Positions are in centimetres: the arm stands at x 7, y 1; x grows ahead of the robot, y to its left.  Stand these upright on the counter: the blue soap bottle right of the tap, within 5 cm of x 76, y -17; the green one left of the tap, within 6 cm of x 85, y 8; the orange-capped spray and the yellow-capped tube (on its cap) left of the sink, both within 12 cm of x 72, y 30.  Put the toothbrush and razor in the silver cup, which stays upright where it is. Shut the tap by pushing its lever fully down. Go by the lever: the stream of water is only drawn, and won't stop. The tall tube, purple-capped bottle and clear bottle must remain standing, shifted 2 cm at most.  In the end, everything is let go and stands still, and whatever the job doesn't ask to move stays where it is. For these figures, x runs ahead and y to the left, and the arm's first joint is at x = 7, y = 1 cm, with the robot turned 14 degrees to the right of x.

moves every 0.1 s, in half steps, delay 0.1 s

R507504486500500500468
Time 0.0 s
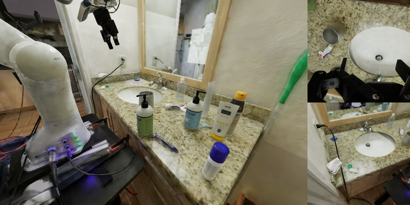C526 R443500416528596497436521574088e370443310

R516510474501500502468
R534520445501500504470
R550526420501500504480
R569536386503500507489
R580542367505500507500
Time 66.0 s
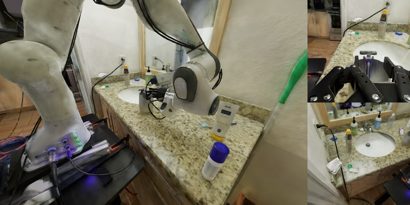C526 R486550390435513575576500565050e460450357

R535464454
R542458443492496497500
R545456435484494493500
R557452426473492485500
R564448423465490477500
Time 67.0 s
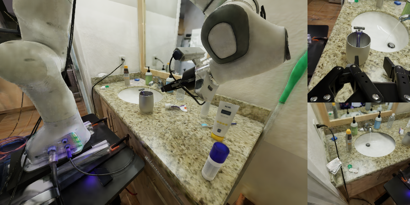C526 R512539368444553564574497567050e452443350

R594472434435492446500
R594480434435492446500
R594482433438492447500
R595486430438494447500
R596490427440494446500
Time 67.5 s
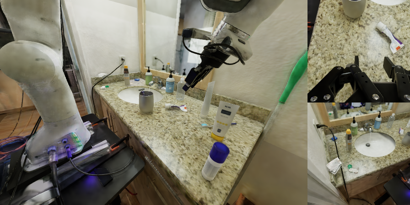C526 R534535356470589533571498571050e442437349

R590496428445494449500
R584498430451494453500
R578502430458496461500
R578504430463496467500
R561506441473498476500
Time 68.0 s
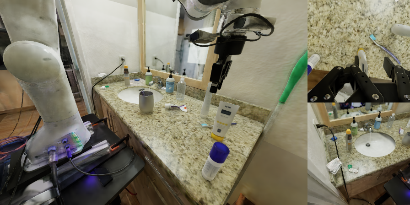C526 R555533343502600502568498573050e438435350

R547508451479498485500
R525510466484498493500
R512508476488498498500
R504506483490498502500
R500502485492498501500
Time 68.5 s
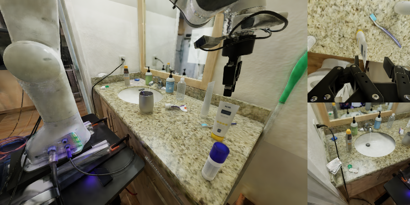C526 R562534338511599494568497574050e440436351

R500502485493498503500
R500502485493498503500
R500502489493498503500
R500502494494498502500
hold
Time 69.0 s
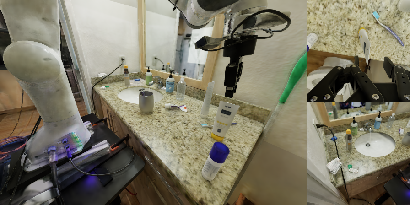C526 R562534336511599492567499574050e440436351

hold
hold
R496498501
R496498501
R496498501
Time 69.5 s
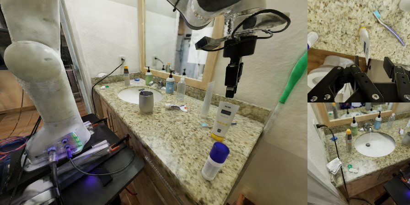C526 R563534336511599490567500575050e440436352

R496498501
hold
hold
hold
R500514500
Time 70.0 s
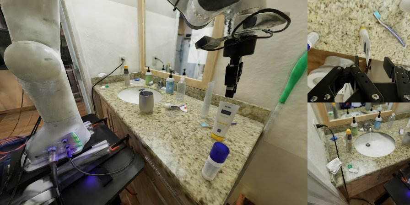C526 R562534336510599490567500574050e441436352

R502530499
R503554497
R507574495
R511586496
R514592499505500496500
R515580500505498496500
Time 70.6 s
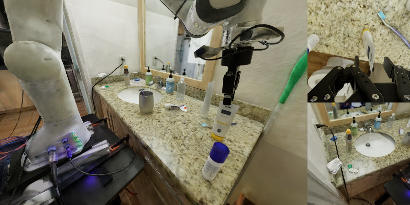C526 R562542335508599488568503574050e444438354

R513566501507498495500
R512542504506498493500
R510526504508498493500
R509516505509496494500
R507512506509496494500
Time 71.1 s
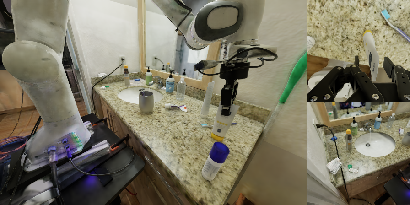C526 R563551334508599487568505573050e448441357

R507510506509496494460
R506510509509498494460
R502510506507498495460
R500508504505498496462
R499504503504498499471
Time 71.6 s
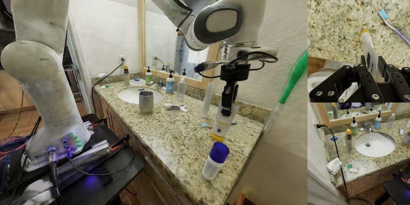C526 R564552334510599490567501574024e448441357

R497500503502500499480
R497482503500500500488
R497468503500500500489
R497444503500500500489
R496422501
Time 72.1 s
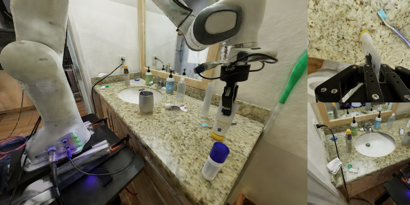C526 R564552335511599491567499574011e448441356

R493420499
R491426495
R491448493495502504490
R490468491493502505490
R491482488492504507490
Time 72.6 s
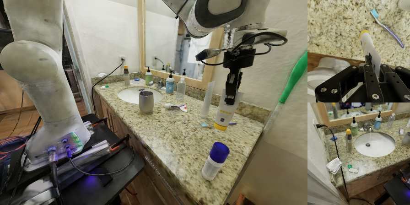C526 R565542336513599495566495575011e444438353

R491490488490504508490
R493490488490504506490
R495488487491504506490
R498488490493504505490
R500492494494504502490
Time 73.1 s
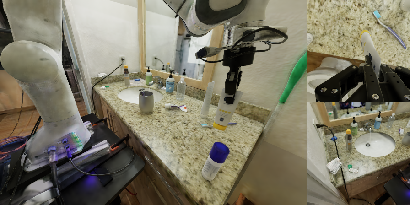C526 R563541335511599493566498575011e443438353

R502496495
hold
R502504499
R502504499
R502504499
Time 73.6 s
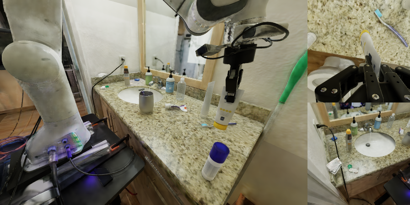C526 R563539335510599491567500574011e443438353

hold
hold
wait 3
R491498514502498499490
R479498528
R455496561502492499490
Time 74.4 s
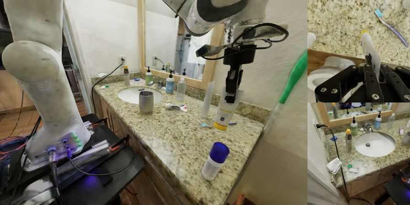C526 R564540335510599490567501574011e443438353

R430494588502488499490
R400490622504482500490
R378486643506476500490
R364484655510470498490
R357484660510464498490
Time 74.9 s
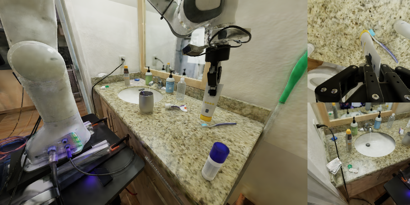C526 R553539352509599487561505579011e435434352

R355484659512460497490
R354484657512458497490
R354486653509454496490
R357486649509452496490
R356486646507450497490
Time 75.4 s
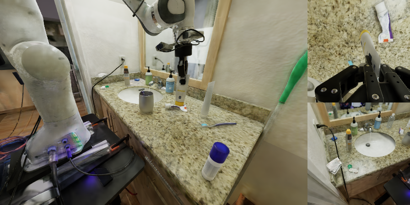C526 R531537382511599491539504592011e421429343

R357486643507450497490
R356488637507448497490
R355488633506448500490
R353488628506446500490
R352488626504442500490
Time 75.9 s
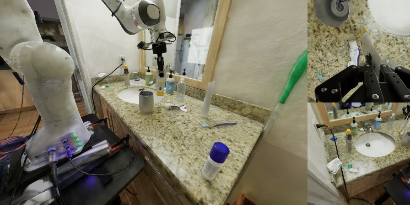C526 R506535411513599497509502600011e414428338

R350488622504440500490
R348488621504440500490
R347490619505442502490
R345490620506442504490
R345492620505444507490
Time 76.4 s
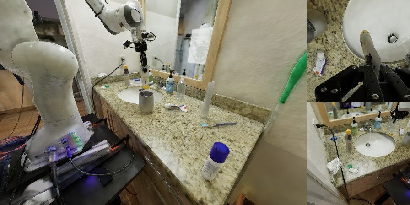C526 R480533436516599501474503597011e411428339

R349490623505444507490
R355490629504444505490
R358494634504446505490
R360498640502448506490
R360502642502448506490
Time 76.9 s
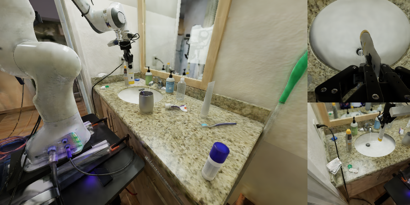C526 R452530458514599507444502583011e409428345

R362504645500450506490
R363506647500452506490
R365510646500456506490
R366514646498458505490
R385524634498464505490
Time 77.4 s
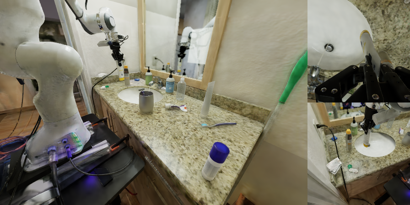C526 R426530483512599512423502564011e408430361

R404532622496470506490
R444548604496476506490
R475560589496478506490
R500572569498482505490
R510578556499482507490
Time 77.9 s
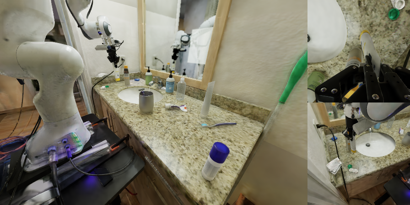C526 R413538501510599512414503551011e407437379

R508574542500486506490
R503566529503490507490
R495550519505492507490
R491536514505494507490
R488518509505494507490
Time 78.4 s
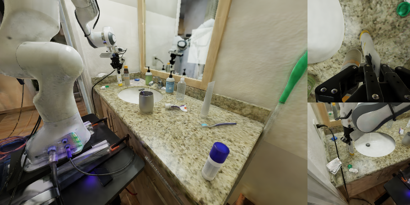C526 R416551507509599510412503547011e408443388

R490506506505494507490
R490502506504494505490
R491504504504494505490
R491504504504496505490
R491502504504496505490
R490504502502496506490
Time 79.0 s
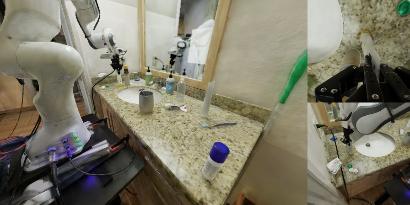C526 R416552507509599511411503546011e408443389

R491502499502498506490
R494502496
R498502494
R498502494
R497502493
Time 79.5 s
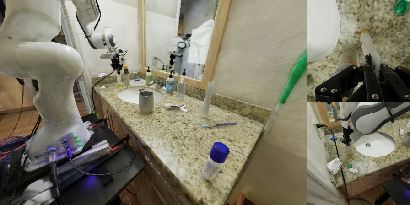C526 R415552508507599513411500545011e409443389

R497502493
R497502493
R497502493
R498502494
R500502496
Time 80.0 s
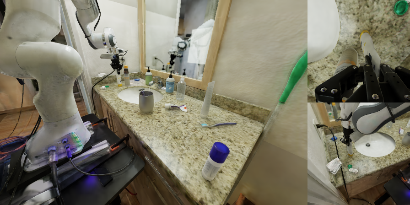C526 R415552508506599513411500545011e409443389

hold
hold
hold
R501502497498500501535
R501502497498500501535
R501502497497500499534
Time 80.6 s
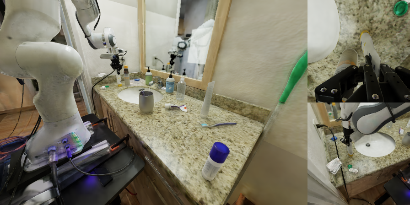C526 R414553507506599513411500545016e409443388

R501496504499500498525
R501472508502500499517
R500454506502500499508
R499424503500502500500
R497400497
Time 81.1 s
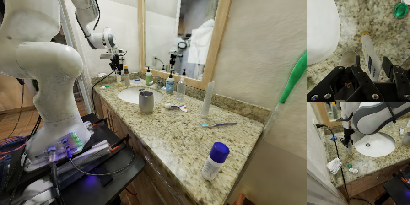C526 R414552507506599512411500546046e409442388

R501388487496512501500
R507386480494520502500
R529402458493532503483
R550420441493538505483
R581446412491552506486
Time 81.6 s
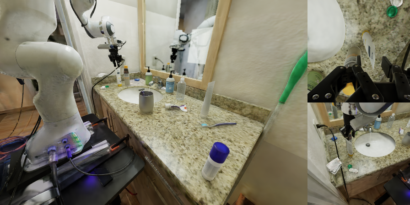C526 R416534503506599509415500553039e409438380

R606464387488564509495
R619482366487574511500
R621494359488580513500
R613504362491584514500
R606510367491586516500
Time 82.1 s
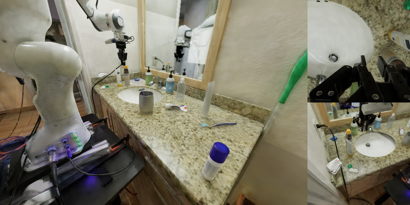C526 R437530483501600500443500582028e412433369

R597514375494586517500
R593514381497586519500
R589514387498586518500
R586514392498586518500
R584514398503586518500
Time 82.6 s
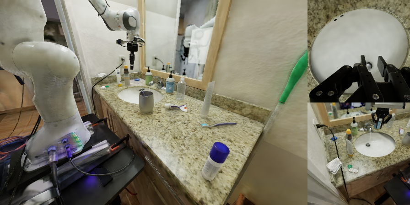C526 R457534461488599499492500600028e415430359

R584514402505586517500
R586514408509586516500
R587514410510586513500
R586514412511586513500
R586514414511588513500
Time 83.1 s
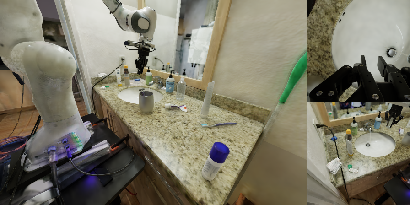C526 R474538442477597510543501590028e416429351

R587514416513588512500
R587514416515588511500
R589514415516586509500
R589514415518586508500
R590514413517586506500
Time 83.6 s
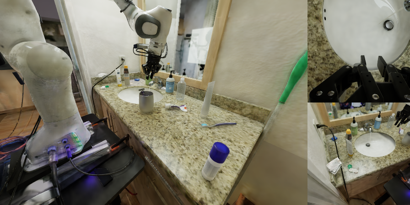C526 R491543424479593530583501556028e417428344

R590514413519586505500
R591514410519588503500
R590514408520588503500
R590516402520586501500
R590516397521586498500
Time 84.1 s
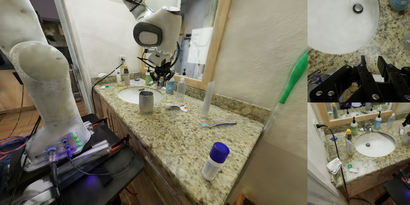C526 R508548407497588548600500505028e417428339

R595518391520586496500
R597520386517584495500
R603524381516582491500
R612530376513580490500
R627538370510580487500
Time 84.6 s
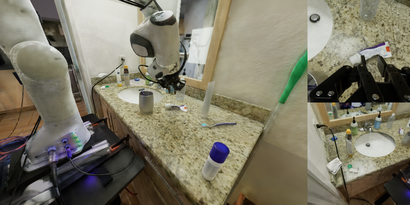C526 R524552387528580553588502452028e419429338

R642542370507580486500
R663544373503574486500
R677546376501568487500
R672544391497554488500
R662544410496542491500
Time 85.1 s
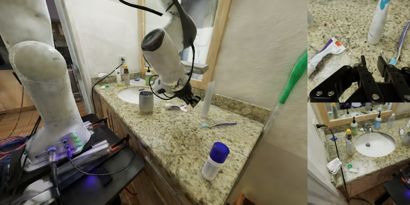C526 R545559364556573539554503416028e431433349

R633536434495528493500
R609526454495518493500e579552548
R576512474498510494500e552536529
R552502490500506496500
R535494497
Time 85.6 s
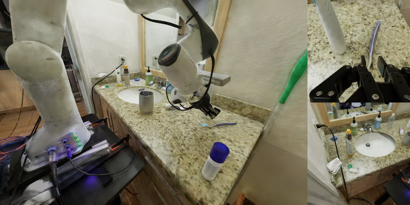C526 R562566353564572528541500409028e446441360

R529490502
R525488503
R525490503
R520492503
R513498501
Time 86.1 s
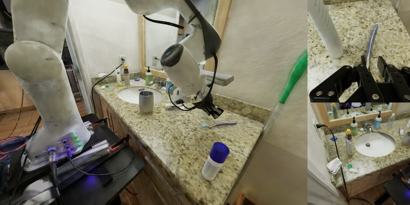C526 R565565353565571528540500408028e447442361

R507502501
hold
hold
hold
hold
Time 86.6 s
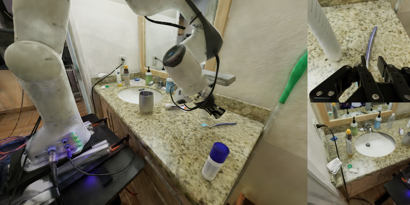C526 R566565353565571528540500408028e448442361

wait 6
R505508502
R510520504
R519538505498502501500
R526556507
R531568507
R533574506
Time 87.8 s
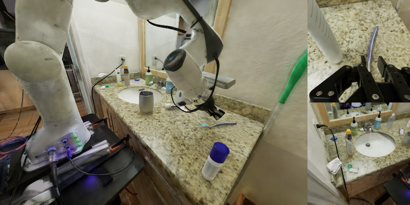C526 R568569354565570528538502407028e450445363

R529566502
R525554499
R521536498
R516524498
R512514497
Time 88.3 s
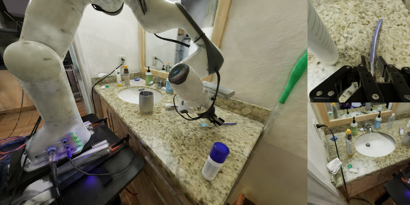C526 R571578355565571527537502407028e457452368

R508510499
R506508498
R504508499
R504508499497498497471
R503506497497498497471
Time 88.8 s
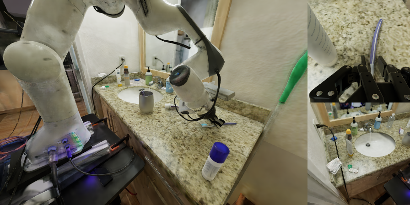C526 R572579356565571527537501407027e458453369

R503506497497496499474
R501506497497496499483
R502506499497496499492
R502506499497498499493
R495496498498498501493
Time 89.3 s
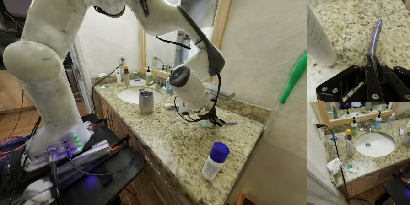C526 R573579355565570527538500408007e458453369

R490484496
R482464492
R475446491
R472438490
R466436490
R467450492
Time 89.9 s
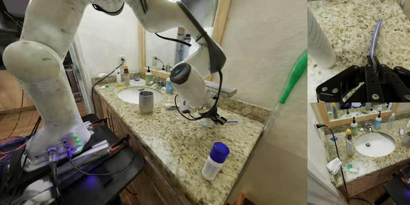C526 R573576355566570527539499408007e457451367

R467464494
R470478495
R473486496
R474488495
R475486497
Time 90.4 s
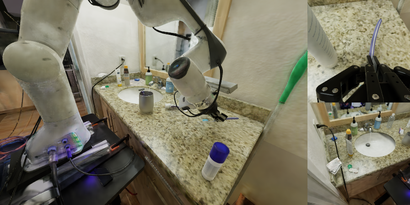C526 R572572354566570528539499408007e454448365

R480486497
R486486501
R490490502
R496496501
hold
